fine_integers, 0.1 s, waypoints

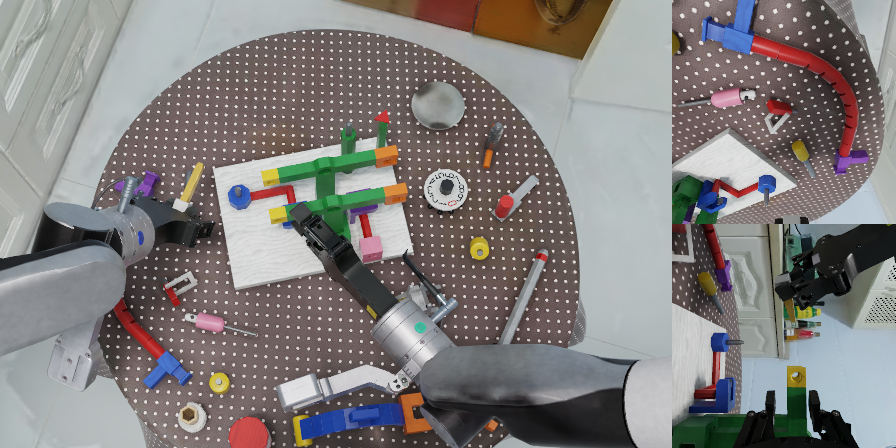R 444 47 117, 71 71 -1, 0 1 100, 31. L 450 186 114, 47 -17 -87, 34 94 1, 16. Camera 123 -6 1075, 32 2 -95, 6 -100 0
44409,4713,11733,7285,17685,17508,3129,44961,18635,11444,4569,25829,-1144,1595

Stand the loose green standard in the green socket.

40675,465,12742,8675,17653,17794,3198,44773,18423,11444,4592,25820,-1193,0
